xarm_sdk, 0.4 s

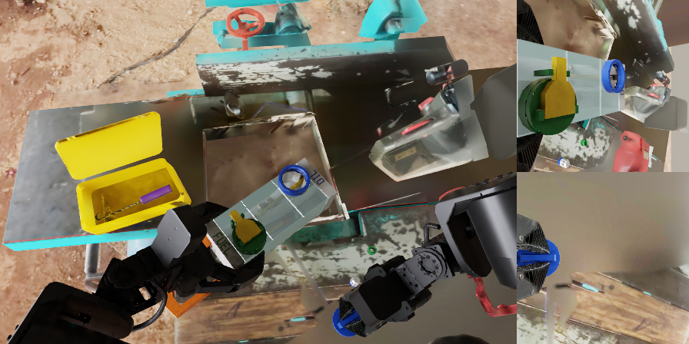R 184 -152 33, -1 42 -91, 100 2 0, 11. L 380 -65 132, 16 -83 -53, -99 -16 -4, 86. Camera 173 34 757, 42 -23 -88, -48 -88 0
right.set_servo_cartesian([183.7, -152.4, 32.9, -179.9, -24.8, 90.8])
right.set_gripper_position(99)
left.set_servo_cartesian([380.1, -64.7, 132.1, -176.0, -57.7, -84.1])
left.set_gripper_position(772)

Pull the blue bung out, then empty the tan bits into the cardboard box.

right.set_servo_cartesian([183.6, -152.4, 32.9, -179.9, -24.8, 90.8])
right.set_gripper_position(0)
left.set_servo_cartesian([449.1, -56.7, 142.9, -141.8, -41.0, -108.3])
left.set_gripper_position(408)
